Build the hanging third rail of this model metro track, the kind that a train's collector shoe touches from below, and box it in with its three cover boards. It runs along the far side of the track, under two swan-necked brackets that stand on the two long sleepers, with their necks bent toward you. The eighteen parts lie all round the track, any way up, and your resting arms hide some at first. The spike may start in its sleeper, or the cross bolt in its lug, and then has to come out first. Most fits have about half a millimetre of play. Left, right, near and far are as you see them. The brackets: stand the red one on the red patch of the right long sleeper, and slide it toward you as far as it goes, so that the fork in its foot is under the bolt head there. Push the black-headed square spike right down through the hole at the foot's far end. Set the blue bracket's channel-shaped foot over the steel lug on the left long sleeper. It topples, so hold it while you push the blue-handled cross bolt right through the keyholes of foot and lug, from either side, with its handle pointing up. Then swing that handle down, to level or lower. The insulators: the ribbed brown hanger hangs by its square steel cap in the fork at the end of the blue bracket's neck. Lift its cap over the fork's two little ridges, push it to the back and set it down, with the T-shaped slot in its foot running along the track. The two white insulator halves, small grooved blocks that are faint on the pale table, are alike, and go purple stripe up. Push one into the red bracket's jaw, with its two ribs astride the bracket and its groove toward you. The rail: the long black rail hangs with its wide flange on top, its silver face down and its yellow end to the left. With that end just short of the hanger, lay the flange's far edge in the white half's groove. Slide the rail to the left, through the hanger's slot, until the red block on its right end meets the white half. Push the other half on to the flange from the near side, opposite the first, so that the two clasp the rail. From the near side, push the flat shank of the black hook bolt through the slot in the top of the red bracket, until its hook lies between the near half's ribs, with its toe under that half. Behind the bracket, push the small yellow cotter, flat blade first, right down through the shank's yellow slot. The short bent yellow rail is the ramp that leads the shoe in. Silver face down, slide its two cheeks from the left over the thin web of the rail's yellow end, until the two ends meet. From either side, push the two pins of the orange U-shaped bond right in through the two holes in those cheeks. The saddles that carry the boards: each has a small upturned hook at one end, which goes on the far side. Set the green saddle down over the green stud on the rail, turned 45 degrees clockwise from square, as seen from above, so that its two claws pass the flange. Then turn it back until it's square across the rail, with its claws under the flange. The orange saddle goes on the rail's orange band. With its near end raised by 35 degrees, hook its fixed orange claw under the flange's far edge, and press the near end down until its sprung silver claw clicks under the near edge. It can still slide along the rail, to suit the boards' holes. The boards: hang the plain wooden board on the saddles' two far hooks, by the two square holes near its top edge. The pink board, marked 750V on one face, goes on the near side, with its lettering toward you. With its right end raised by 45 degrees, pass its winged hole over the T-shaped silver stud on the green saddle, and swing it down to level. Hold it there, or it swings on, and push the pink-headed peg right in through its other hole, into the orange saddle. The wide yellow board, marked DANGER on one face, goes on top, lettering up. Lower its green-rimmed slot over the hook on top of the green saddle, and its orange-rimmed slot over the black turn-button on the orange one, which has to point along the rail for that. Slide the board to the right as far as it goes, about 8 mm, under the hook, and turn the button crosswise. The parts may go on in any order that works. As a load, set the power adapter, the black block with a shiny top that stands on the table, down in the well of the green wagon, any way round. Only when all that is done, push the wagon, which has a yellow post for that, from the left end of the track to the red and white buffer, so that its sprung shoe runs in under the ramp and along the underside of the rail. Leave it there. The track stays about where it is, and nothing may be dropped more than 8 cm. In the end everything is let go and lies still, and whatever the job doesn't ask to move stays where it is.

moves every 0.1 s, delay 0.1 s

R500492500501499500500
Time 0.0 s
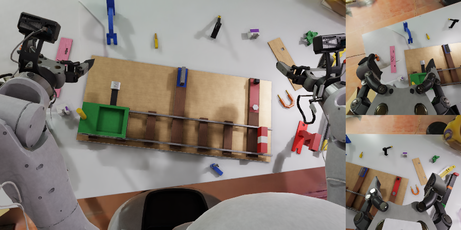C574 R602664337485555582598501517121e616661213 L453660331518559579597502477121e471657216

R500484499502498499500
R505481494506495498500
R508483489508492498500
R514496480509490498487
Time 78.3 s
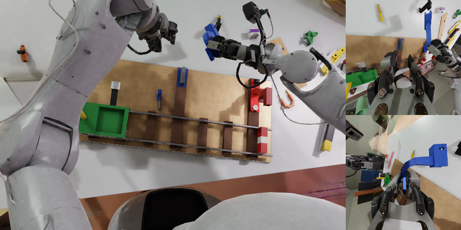C574 R545674351424547546563571532013e642635260 L515670344542590512591458500024e454624268

R527488513503503492490 L500516481513526513500e483490495
R519490509502501496490 L500516481511526513500e483487498
R513495506 L499514483510528513500
R509495505e501501498 L500513484510528513500
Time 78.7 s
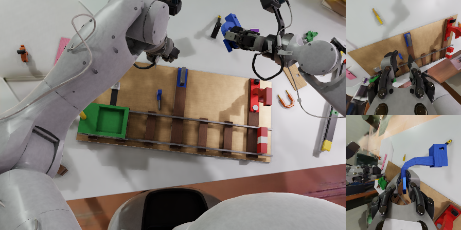C574 R555670356431552550571563532013e647630261 L515676337531594515588478458024e448622265

R505498502e499503498 L500513483508528512500
L502513482505529512500
R499501499 L500514484503529512505e499485509
L501514484502529512505e501484511
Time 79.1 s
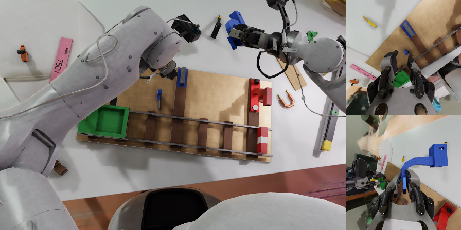C574 R558669357432552551571562532013e647630260 L515682330520597513563498423024e447620266

L499514486500529512500
L501516487498529512500
L501517493496524511500
L501517497495521509500e519489517
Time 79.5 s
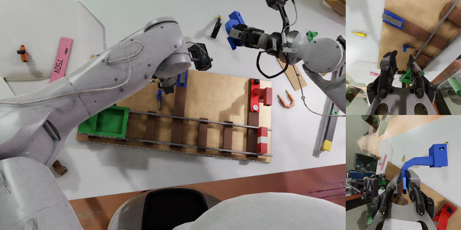C574 R557669356431552550571562532013e647630260 L515689324507600506525504403028e450616270

L501516500497514506500e515488514
L499516502499507504500
L500513502499503502500
L501510501
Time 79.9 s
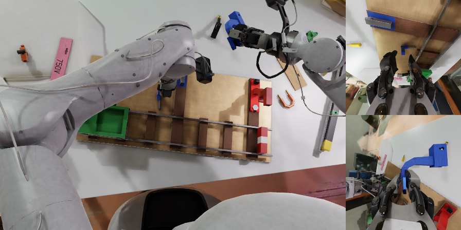C574 R557669356431553550571562532013e647630260 L515697323500600501507501400028e455613275

L501505500e502495503
L501502500e501494503
L500498503
L501499502
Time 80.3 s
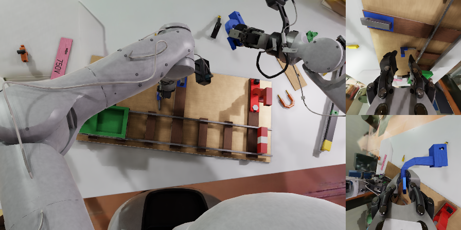C574 R557669356431553550571562532013e647630260 L515698323499600500507500400028e456613275

L502499501
L502499501
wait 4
L500508501505501500500
L500516501509502500500
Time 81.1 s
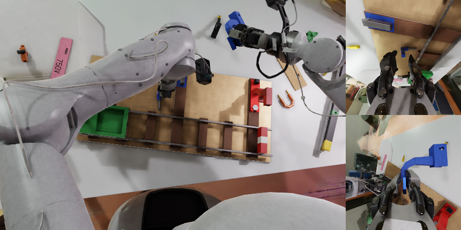C574 R557669356431553550571562532013e647630260 L515698324500600503507503400028e456613275

L498521495504501500500
L498520495
L498517498
L500514498
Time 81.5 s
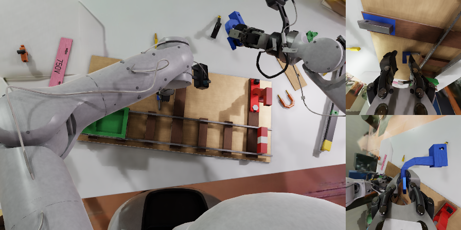C574 R557669356431553550571562532013e647630260 L515705324500600509506509401028e456615274

L500510498
L500507498
L500504498500500500472
L500502498500500500472
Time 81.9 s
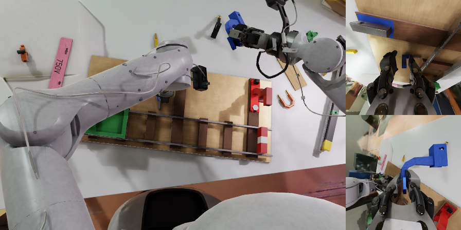C574 R557669356431553550571562532013e647630260 L515708324500600509506509401022e457617274

L500502497500501500485
L500502497499500500489
L499502498499500500489
L499501498500500500489
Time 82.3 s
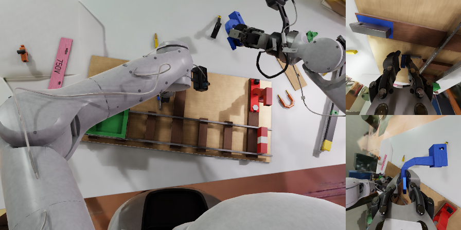C574 R557669356431553550571562532013e647630260 L516708324500600509506509401012e457617274

L499498498
L499495499
L499489500
L500483502
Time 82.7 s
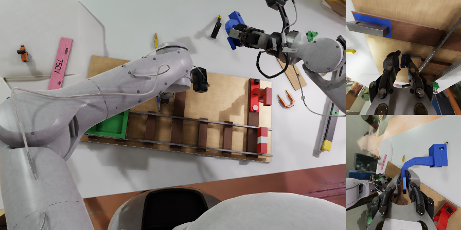C574 R557669356431553550571562532013e647630260 L515708323500600508506508400012e456617273

L501476504
L501473504
L501482504
L500492504
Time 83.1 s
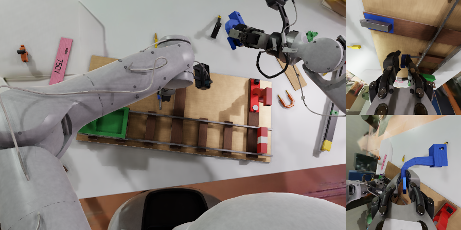C574 R557669356431553550571562532013e647630260 L515700323500600508505508400012e454614274

L500497502
L500497502
L500497502
L500497503
L500498502
hold
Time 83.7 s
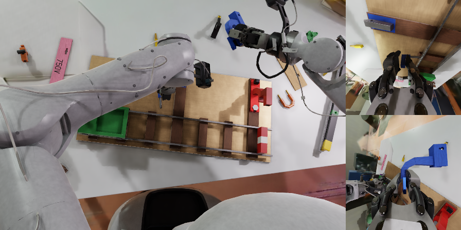C574 R557669356431553550571562532013e647630260 L515699323500600509506509401012e453613274

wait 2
R494499494500500501490 L500492501500499499490
R489498488499501503490 L500484500501497498490
R482497480497505510490 L499479503504491494490
R479497476496509517490 L499478503507485490490
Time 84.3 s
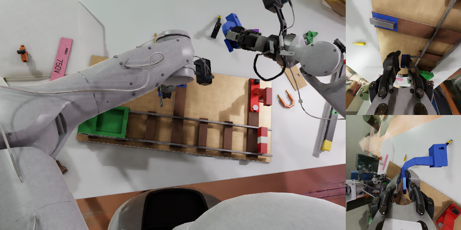C574 R554667354430550552569566530013e647632258 L515694324503599511511510401012e451612273

R474499467495512522490 L494475508509480485490
R471499463493514526490 L491475510510477482490
R466498458492513528490 L484480516510475482490
R467498459492513527490 L483486518510476482490
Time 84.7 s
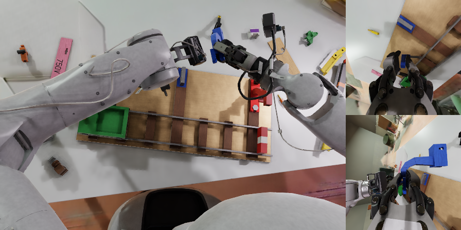C574 R544665343428529563547587515013e645643246 L512684329519594528544517412012e439611265

R469500462493512525490 L482497518509478484490
R472503466494511523490e470529459 L483505516507481486490
R480512476494509519490e471523465 L486512512504488491490
R486520484494508517490 L487513511502493496490
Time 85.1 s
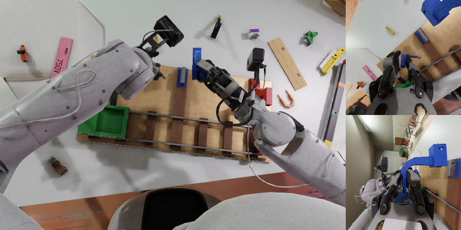C574 R533664330433508574516599503013e636654232 L506682337528584546572514431012e431613256

R494525493496506510490 L491511508501496498490
R497526495497504506490 L494508506
R499520498498502503490 L498505502
R498515498 L501503500
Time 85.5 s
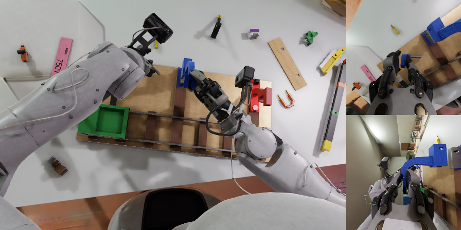C574 R531673327439502579501600498013e628658225 L502685340528583549575513436012e431614254

R498506498 L503502499
R498502498 L502502499
R498501498 L502501499
R498501498 L502501499
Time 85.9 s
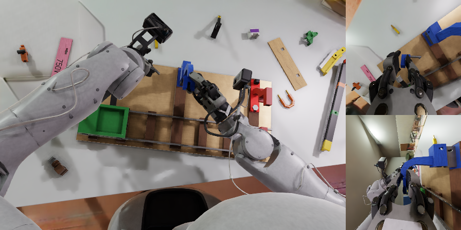C574 R530676327439503579501600498013e628658225 L502686340528583549575513436012e431614254

R499501498
R499500499
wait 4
R500501500
R500502500
hold
hold
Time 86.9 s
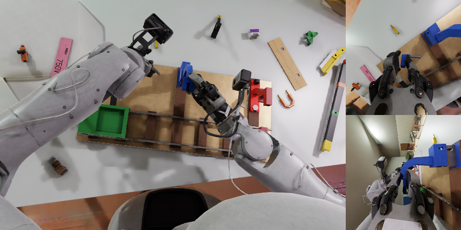C574 R530676327439503579501600497013e627658225 L502686340528583549575512435012e431614254

R500502500
R500504500
R500505500
R499505500
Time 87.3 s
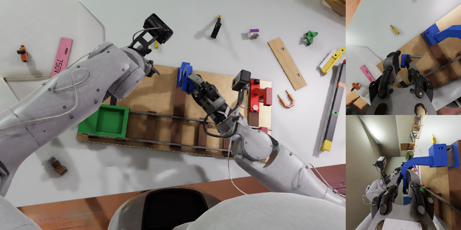C574 R530677327439503579501600498013e627658225 L502686340528583549575512435012e431614254

R499503500
hold
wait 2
R500503500
R500506500
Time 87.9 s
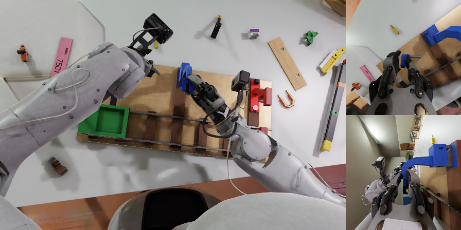C574 R530678327439502579501600498013e627659225 L502686340528583549575512435012e431614254

R500509499
R499508499
R499506499
R499507499
